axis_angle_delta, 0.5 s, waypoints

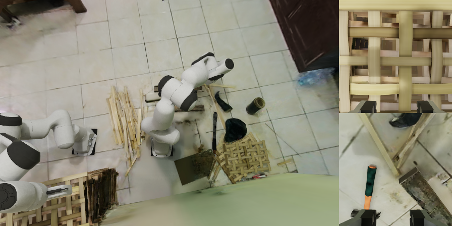R 458 -665 196, 19 22 -96, -81 58 -3, 34. L -334 113 705, -14 11 -98, -24 96 14, 40. Camera -204 -366 1538, 26 0 -97, 2 -100 0

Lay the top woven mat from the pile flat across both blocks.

right position: -20.1 -6.7 4.7; rotation: -0.16 0.15 0.97 17.0; gripper: 3.3
left position: -0.1 -0.1 0.1; rotation: 0.99 -0.10 -0.08 0.1; gripper: 4.2
